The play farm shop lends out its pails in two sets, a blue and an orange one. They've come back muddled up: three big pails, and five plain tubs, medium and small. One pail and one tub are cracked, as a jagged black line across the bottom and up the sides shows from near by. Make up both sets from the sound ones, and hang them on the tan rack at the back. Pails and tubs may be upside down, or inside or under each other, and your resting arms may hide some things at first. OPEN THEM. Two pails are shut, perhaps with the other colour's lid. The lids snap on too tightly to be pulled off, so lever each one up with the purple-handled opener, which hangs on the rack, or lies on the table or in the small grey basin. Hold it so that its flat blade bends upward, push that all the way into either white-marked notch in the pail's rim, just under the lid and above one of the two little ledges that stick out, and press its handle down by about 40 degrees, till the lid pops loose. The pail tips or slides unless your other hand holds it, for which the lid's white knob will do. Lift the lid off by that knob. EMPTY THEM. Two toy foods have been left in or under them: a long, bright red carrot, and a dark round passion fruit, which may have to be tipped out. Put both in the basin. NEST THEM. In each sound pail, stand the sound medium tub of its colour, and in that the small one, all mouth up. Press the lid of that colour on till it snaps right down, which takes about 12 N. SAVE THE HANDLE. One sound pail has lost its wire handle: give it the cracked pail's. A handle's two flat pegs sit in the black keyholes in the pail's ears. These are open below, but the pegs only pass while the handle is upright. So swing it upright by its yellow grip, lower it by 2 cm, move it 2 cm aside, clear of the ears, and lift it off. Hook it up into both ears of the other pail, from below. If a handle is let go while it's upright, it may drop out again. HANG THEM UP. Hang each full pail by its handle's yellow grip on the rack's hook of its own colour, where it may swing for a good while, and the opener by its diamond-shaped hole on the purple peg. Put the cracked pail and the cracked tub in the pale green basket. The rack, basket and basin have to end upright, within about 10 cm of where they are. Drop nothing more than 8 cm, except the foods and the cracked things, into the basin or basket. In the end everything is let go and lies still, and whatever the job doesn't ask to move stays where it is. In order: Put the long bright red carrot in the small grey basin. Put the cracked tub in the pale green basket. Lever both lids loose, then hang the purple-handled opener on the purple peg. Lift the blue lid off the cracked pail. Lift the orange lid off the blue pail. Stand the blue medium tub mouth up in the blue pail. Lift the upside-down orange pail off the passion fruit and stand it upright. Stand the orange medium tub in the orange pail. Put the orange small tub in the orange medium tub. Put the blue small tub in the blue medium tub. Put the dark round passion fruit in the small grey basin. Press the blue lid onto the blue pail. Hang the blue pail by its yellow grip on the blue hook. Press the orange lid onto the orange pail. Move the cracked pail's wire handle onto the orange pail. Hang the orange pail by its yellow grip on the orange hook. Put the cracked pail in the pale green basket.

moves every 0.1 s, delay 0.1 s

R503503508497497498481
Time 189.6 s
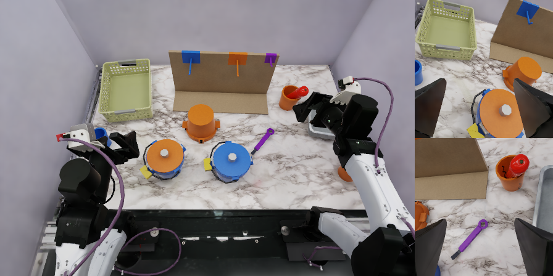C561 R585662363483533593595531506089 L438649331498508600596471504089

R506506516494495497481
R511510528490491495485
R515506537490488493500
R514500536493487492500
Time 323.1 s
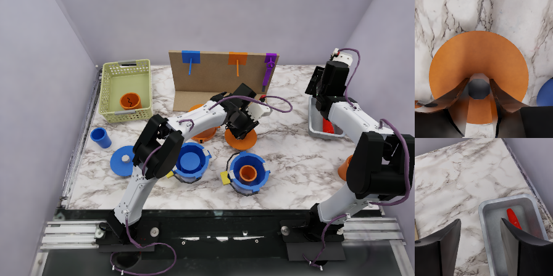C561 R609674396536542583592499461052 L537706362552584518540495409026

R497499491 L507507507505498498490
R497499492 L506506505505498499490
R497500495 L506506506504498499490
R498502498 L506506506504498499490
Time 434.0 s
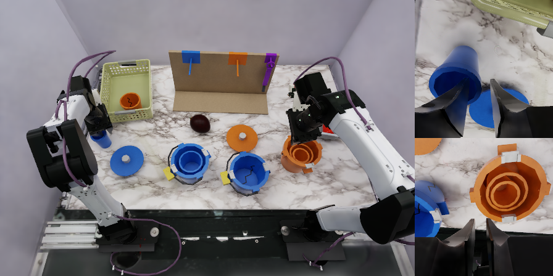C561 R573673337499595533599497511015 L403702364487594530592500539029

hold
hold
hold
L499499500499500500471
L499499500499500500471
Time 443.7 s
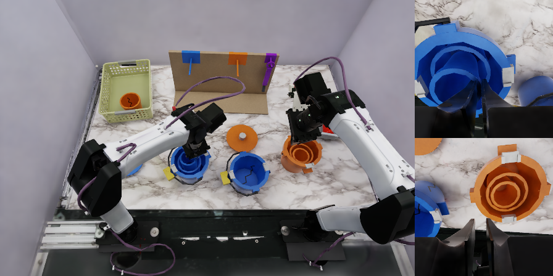C561 R573673337499595533599497511015 L491691334489594533592498539008

L503517500497500501493
L503516499497500501494
L503515499497500501493
L502514499497500501494
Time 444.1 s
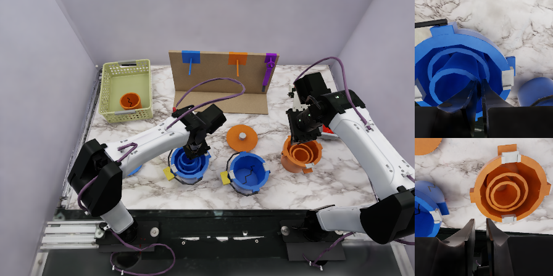C561 R573673337499595533599497511015 L491692334489594533592497539008

L502513498496500501493
L502513498496500502494
L501513498496500502493
L501512498497500501493
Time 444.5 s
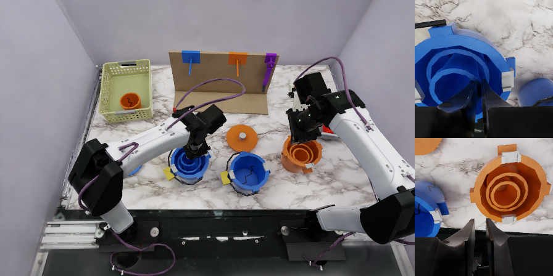C561 R573673337499595533599497511015 L491694334488594532592498539008

L502507498
L501502499
hold
hold
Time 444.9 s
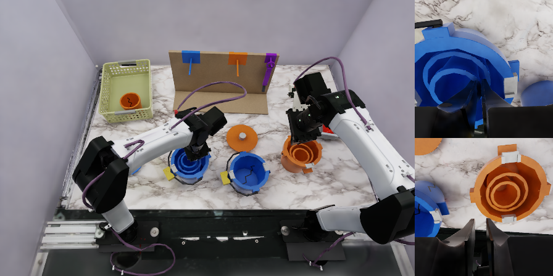C561 R573673337499595533599497511015 L491696334488594531592499539008

hold
hold
L500499500500499500514
L500499500500499500508
L500499500500499500506
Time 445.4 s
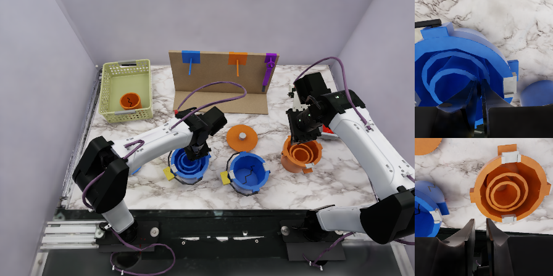C561 R573673337499595533599497511015 L491696334488594531592499539017

hold
hold
hold
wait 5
R490504505501496500540 L500496500
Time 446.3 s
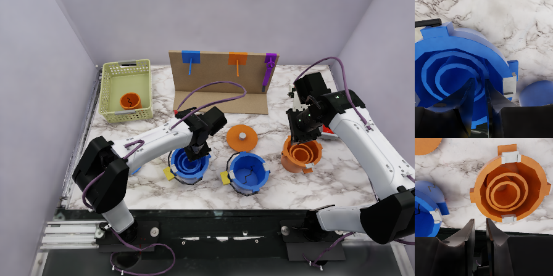C561 R573673337499595533599497511015 L491696334488594531592499540015

R480507510502492501540 L500493500
R468511516502488502540 L500489501
R461514521503486502537 L501485501
R461514523503486503532 L502483502
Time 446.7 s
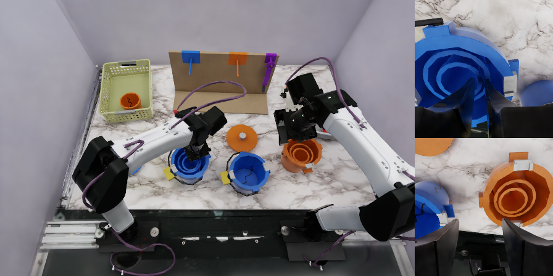C561 R566676340496595532598498520069 L491694333488595530592499540015

R459512525505486503519 L495480505502503500500
R458509527506486504500 L488477507503506500500
R458507527506486504500 L483476509504508500500
R456505529507486505500 L474470514506512500500
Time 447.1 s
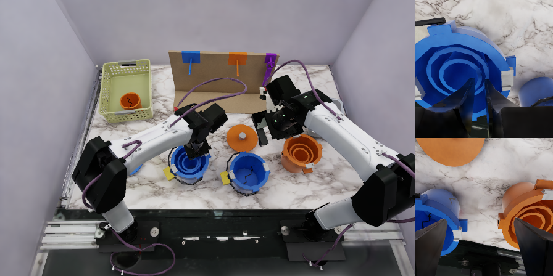C561 R555683344490595531594499533088 L490692334488594530593500538015

R455502531508486505500 L467466519509516500500
R455500532508486506500 L463467520509518501500
R454501532508485506500 L460471520509520502500
R454502531508485506500 L461476520509521502500
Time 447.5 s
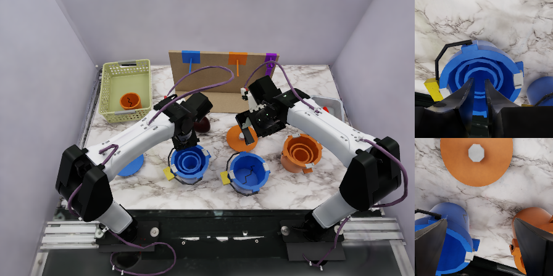C561 R543687351483593531589501545088 L480682340491592538596497528015

R454502530508485505500 L462480520508522503500
R452502529508484506500 L463480521509523502500
R451501530508484506500 L465479522510524502500
R452501530507485506500 L466480522510524501500
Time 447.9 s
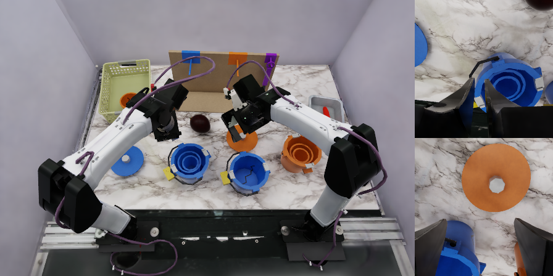C561 R531691357476592531582501557088 L467676345495590543599499514015

R452501530507484506500 L466482524511524501500
R451502529507484506500 L465485525511525501500
R453502527507484506500 L467487525512524501500
R455501525506485506500 L478492520511521501500
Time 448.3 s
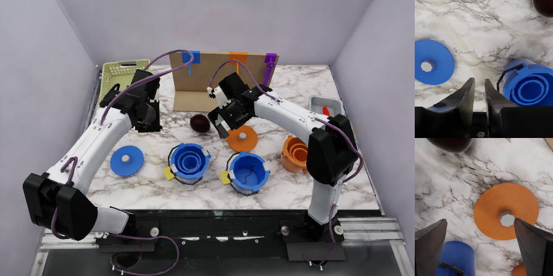C561 R521695363470591530574502567088 L455673350500588548600499501015

R460499522506486506500 L491495515510518500500
R465497520506488505500 L499498511509515500500
R470496517505489505500 L502498510508512499500
R474495515505491504500 L501496510508509499500
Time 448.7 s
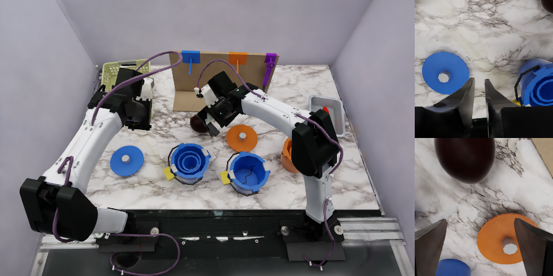C561 R510698368464589529565502576088 L450674353506587550599500487015

R477495513504492504500 L500495510508506499500
R482494510504494504500 L500494509508505499500
R483494509503494504500 L501494508507504499500
R483494509503495504500 L501493507507504499500
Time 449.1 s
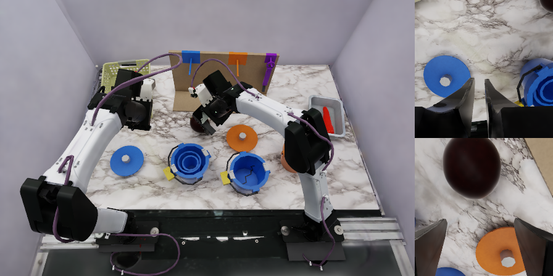C561 R507699370462588528562502579088 L450674353507586550599500485015

R482494510504494504500 L501493507507504499500
R482495509503494504500 L501493507507503499500
R483495508503494503500 L501493507506503499500
R485493508503496504500 L501495506505502499500
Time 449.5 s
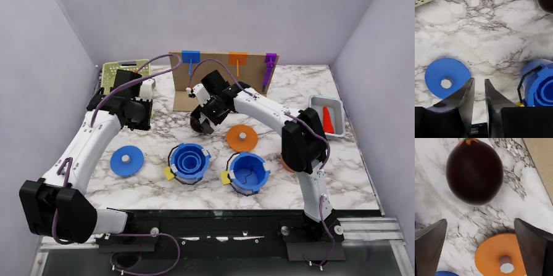C561 R504700372460588527559502581088 L450673354509584554598501483015

R489492506503497503500 L500498504
R491492504502497503500
R491492504502498503500
R491492504502498503500
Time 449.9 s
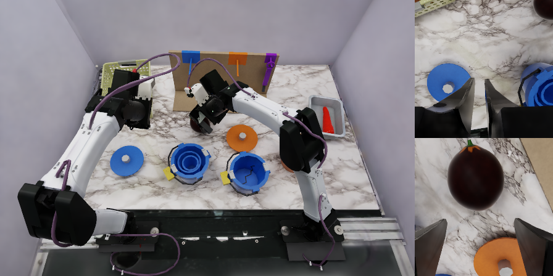C561 R503700372459587527558501582088 L450673356510582556598500481015

R493493504502498502500
R495496502
R497499501
hold
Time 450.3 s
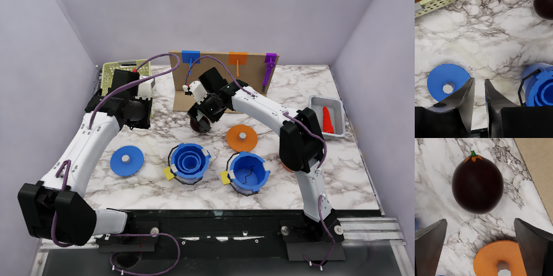C561 R502697373457586528556501583088 L450673356510582556598500481015

hold
hold
hold
hold
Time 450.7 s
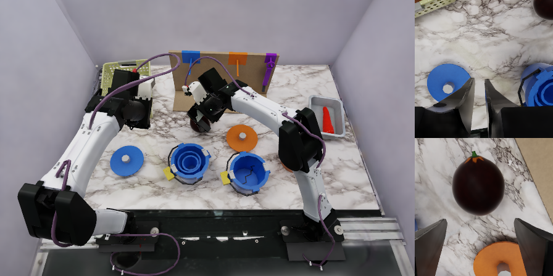C561 R501698373457586528556501583088 L450673356510582556598500481015

R496507502500496500500
R492514503500492500500
R488522505500491500500
R487527505500492500500
R487525505500494501500
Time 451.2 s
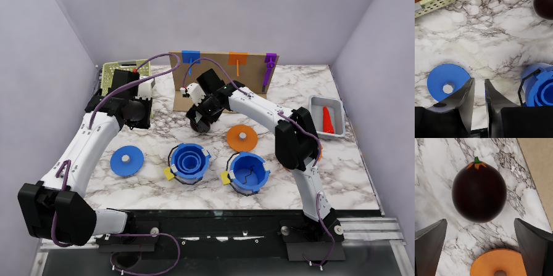C561 R499703374456587524551502586088 L450673356510582556598500481015

R486518506501496502500
R488509506502498502500
R489505507502499502500
R491505506
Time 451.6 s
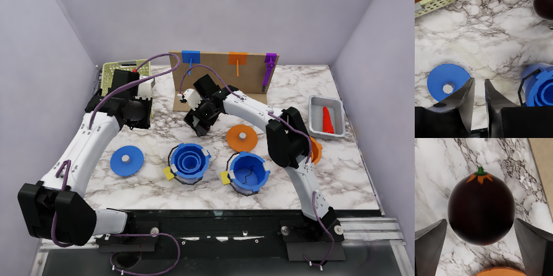C561 R496709375456587522548502588088 L450673356510582556598500481015

R492507506
R494509504
R495508503
R495507503
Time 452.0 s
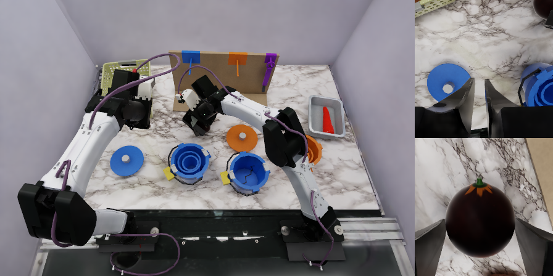C561 R495712376455587522548502588088 L450673355510582556598500481015

R494505504
R494504504
R496503503
R497501502
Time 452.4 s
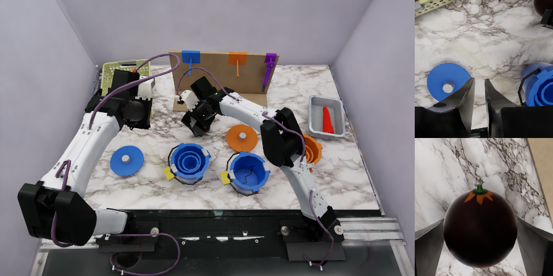C561 R494713377455586522547502588088 L450673355510583556598500481015

R498500502
R498500502
R498500501
hold
hold
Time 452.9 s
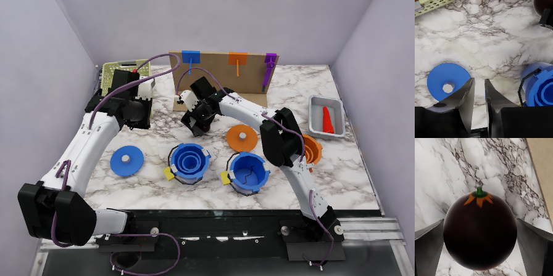C561 R493713377455586523547501588088 L450673355510583556598500481015

hold
hold
R501501500500500500460
R501501500500500500460
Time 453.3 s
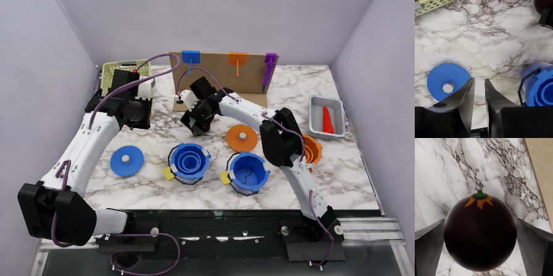C561 R493713378454586523547501588079 L450673355510583556598500481015

R501502499500500500460
R501502499500500500460
R502502499499500500460
R502502498499500499460
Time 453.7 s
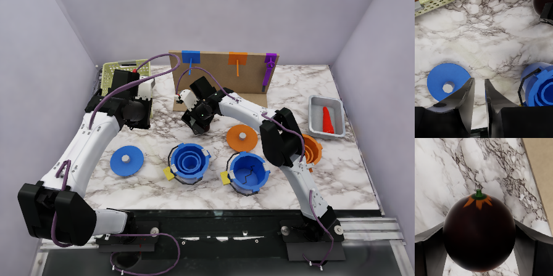C561 R492712378454585524547501588074 L450673355510583556598500481015

R503503498
R503502498
R502502498
R502502498
R503502498
R502502498
R502502498
R502502498
R502502499
hold
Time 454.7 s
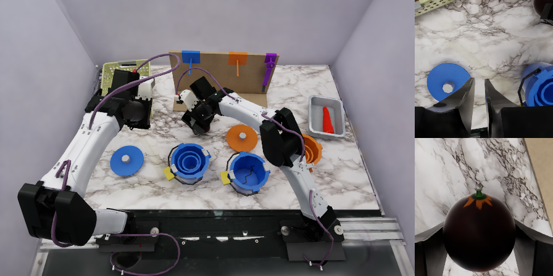C561 R493713378454586523547501588074 L450673355510583555598500481015

hold
R501495499
R501489500
R501478499
R501467499
R513460503503505502490
R523455509508509504490
R523460509508509504490
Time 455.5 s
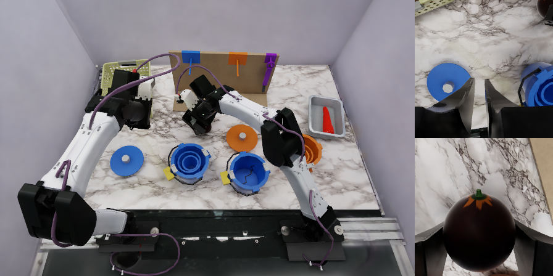C561 R496711374457588520548503588074 L450673355510583555598500481015

R530456516512512506490
R532454526516514509490
R541460524517516508490
R531462524516514508490
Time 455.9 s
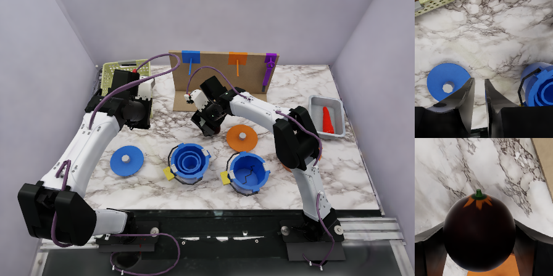C561 R508708373460588526556501583074 L450673355510583555598500481015

R528460528517514508490
R529461528517514509490
R537463525516516509490
R532464523515514508490
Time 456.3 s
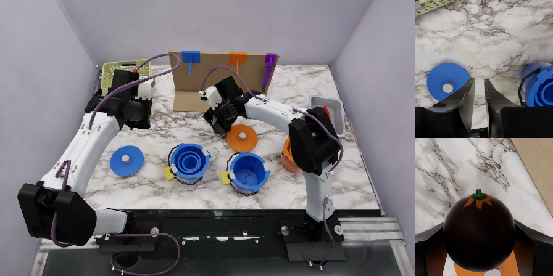C561 R518706374460585536564498577074 L450673355510583555598500481015

R532462526515514508490
R531462526516514508490
R538464523515515508490
R533466521513513507490
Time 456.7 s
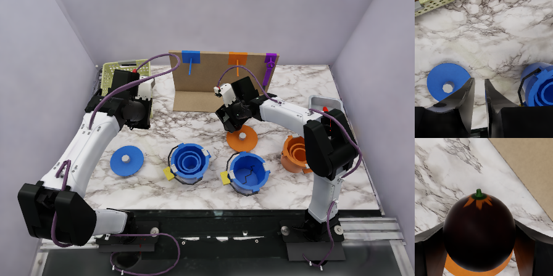C561 R528704377462581544572496570074 L450673355510583555598500481015

R534465523513513507490
R534464523513513507490
R541467520513515507490
R534468519512513506490
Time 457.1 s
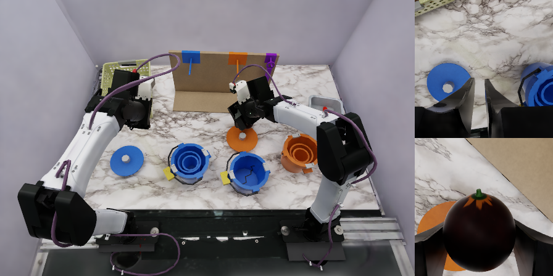C561 R541702379466579552580495559074 L450673355510583555598500481015

R534467519511513506490
R534467520511512506490
R542469518510514506490
R536471517509512506490
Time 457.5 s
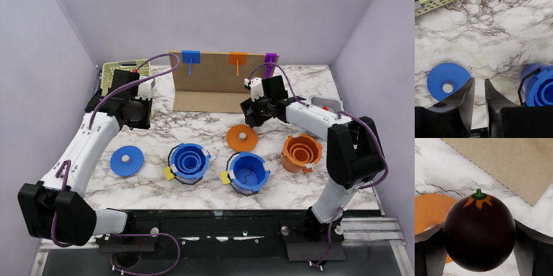C561 R552700381471577557587496550074 L450673355510583555598500481015

R535470517509512506490
R533470516509511506490
R540470515508512506490
R534471514508510505490
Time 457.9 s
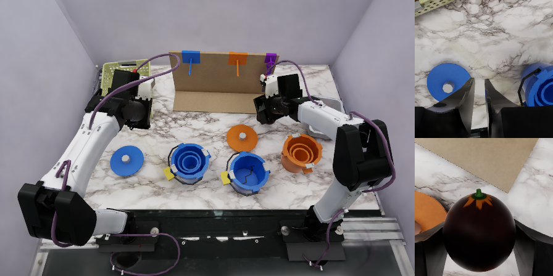C561 R562698382475576560591498541074 L450673355510583555598500481015

R536471514507511504490
R535473512505510504490
R541472512504512504490
R535472512504510504490
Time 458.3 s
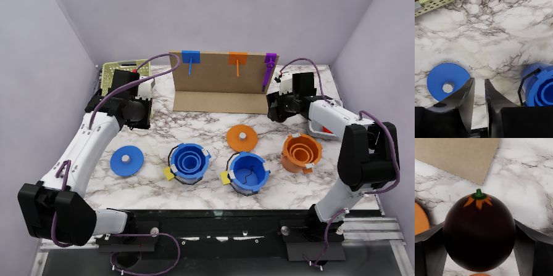C561 R575698383481576562596500529074 L450673355510583555598500481015

R537468515505511503490
R536468517504511503490
R542470517503512503490
R536474515503511502490
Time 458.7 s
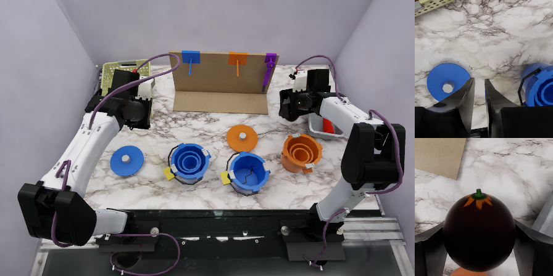C561 R587694385486576563598502519074 L450673355510583555598500481015

R538481513500511501490
R537487511498511501490
R544486513497513501490
R539486511499511500490
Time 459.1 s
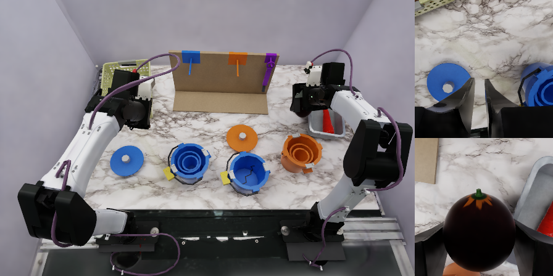C561 R598692387492579561600504509074 L450673355510583555598500481015

R541486510498512500490
R541487509497512499490
R548487512496514498490
R543488509497513498490
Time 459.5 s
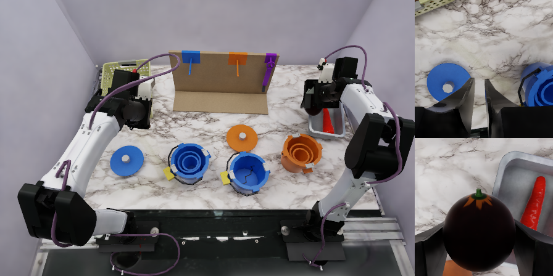C561 R608691389496582558600505499074 L450673355510583555598500481015

R544493507496514497490
R543497505494514497490
R541497507495514497490
R533504506497512497490
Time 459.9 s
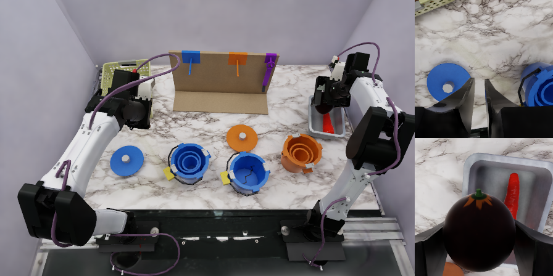C561 R620693391503586552599504488074 L450673355510583555598500481015

R523510502499509497490
R513512502501506497490
R509514504502504497490
R509512505503503497490
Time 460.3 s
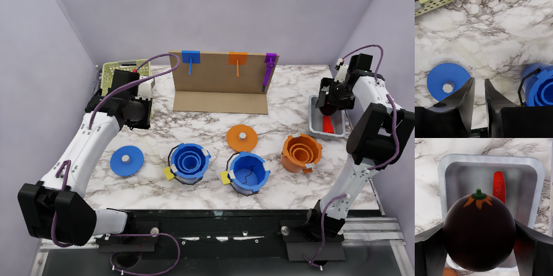C561 R623698389506588548598503483074 L450673355510583555598500481015

R510509508504503497490
R510506510504503497490
R510504510505503497490
R510505509504503497490
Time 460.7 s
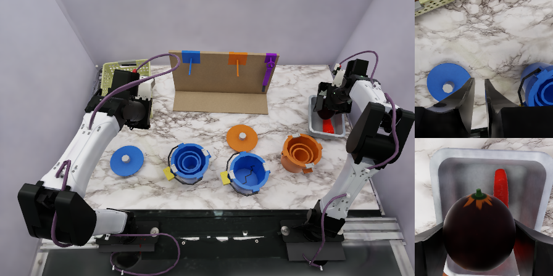C561 R623702389506588548598503483074 L450673355510583555598500481015

R509504507504503497490
R509503507504503497490
R509504507504503497490
R509502508504503497490
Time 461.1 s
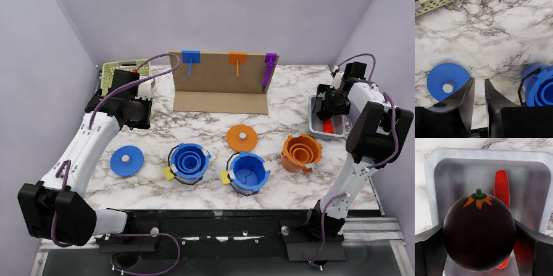C561 R623705389506588548598503483074 L450673355510583555598500481015

R509500508503503497490
R509497508503503497490
R509496507503503497490
R509495507504503497490
